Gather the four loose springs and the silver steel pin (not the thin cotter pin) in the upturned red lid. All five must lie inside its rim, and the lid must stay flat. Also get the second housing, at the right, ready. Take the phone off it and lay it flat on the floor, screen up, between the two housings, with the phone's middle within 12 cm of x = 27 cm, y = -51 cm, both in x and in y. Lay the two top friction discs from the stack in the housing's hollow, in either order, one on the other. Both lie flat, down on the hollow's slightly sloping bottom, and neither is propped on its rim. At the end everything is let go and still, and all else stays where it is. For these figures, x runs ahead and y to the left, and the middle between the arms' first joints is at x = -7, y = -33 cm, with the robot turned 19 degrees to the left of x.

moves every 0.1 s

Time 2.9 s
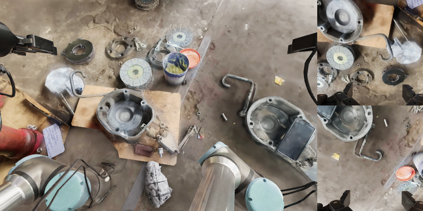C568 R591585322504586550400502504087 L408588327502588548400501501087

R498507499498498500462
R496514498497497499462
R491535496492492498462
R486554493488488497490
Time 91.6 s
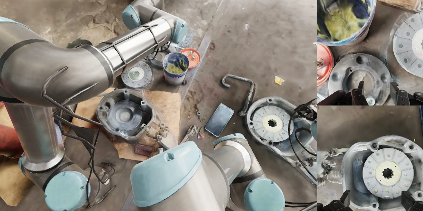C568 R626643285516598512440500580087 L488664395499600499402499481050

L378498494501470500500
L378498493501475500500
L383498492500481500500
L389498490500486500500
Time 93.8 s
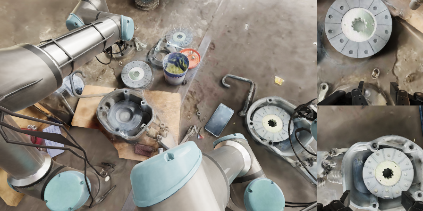C568 R626643285516598512440500580087 L434665391501600498413500451050

L501554496489505494500
L502556496490504495500
L502548496493503497500
L502540496496502498500
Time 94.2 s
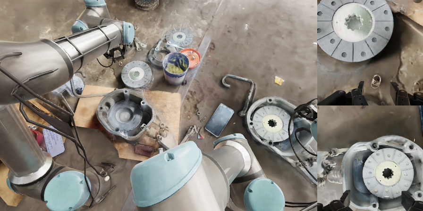C568 R626643285516598512440500580087 L435678391506599489411500454050

L501528497
L500520497
L500514497
L500510498
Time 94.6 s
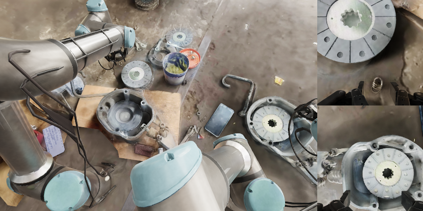C568 R626643285516598512440500580087 L435683390506599488411500455050

L500507498499500500460
L500505498499500500460
L500504498499500500460
L500504499
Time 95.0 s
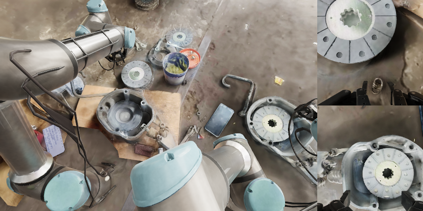C568 R626643285516598512440500580087 L435684390506599488411500455030

L500504499499500500463
L500503499499500500477
L500503499500500501484
L500503499500500501484
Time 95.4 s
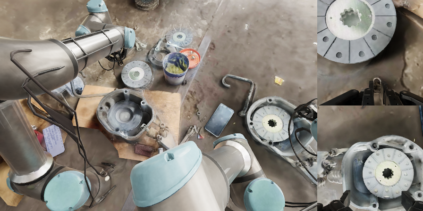C568 R626643285516598512440500580087 L435684390506599488411500455016

L500503499500500501484
L500503499
L500503499
L500502499
L500502499
L499495500
L499489500
L498473501
L499457503
L499454503
